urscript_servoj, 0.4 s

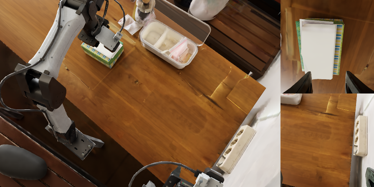R joints 11 42 74 -77 0 0, 169 -197 319, 69 15 -71, 20 -98 -1, 98. L joints 16 107 107 -84 0 99, 354 331 205, 11 2 -99, -99 -13 -11, 40. Camera 125 -40 972, 20 15 -97, 61 -79 0
servoj([0.1951, 0.7358, 1.2970, -1.3471, -0.0077, -0.0044]) # right
rq_move(0) # right
servoj([0.2853, 1.8663, 1.8726, -1.4672, 0.0061, 1.7204]) # left
rq_move(150) # left

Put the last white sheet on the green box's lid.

servoj([0.2945, 1.8520, 1.8765, -1.4887, 0.0071, 1.7302]) # left
rq_move(147) # left
